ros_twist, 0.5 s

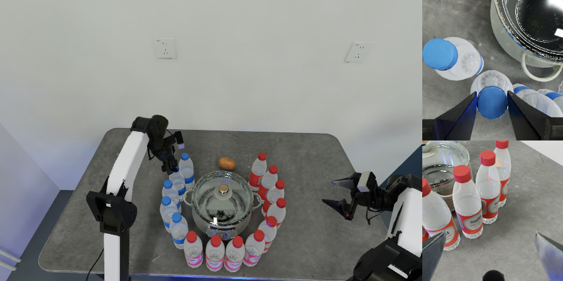R 321 -358 256, 48 69 -55, 81 -58 -1, 87. L 419 188 220, 11 -32 -94, -95 -32 0, 30. Camera -89 26 890, 70 3 -71, 6 -100 1

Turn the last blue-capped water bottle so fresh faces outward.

right_twist: {linear: {x: 0.000, y: 0.000, z: 0.000}, angular: {x: 0.00, y: 0.00, z: 0.00}}
right_gripper: {position: 0.088}
left_twist: {linear: {x: 0.002, y: 0.001, z: 0.000}, angular: {x: 0.00, y: 0.00, z: -0.01}}
left_gripper: {position: 0.044}
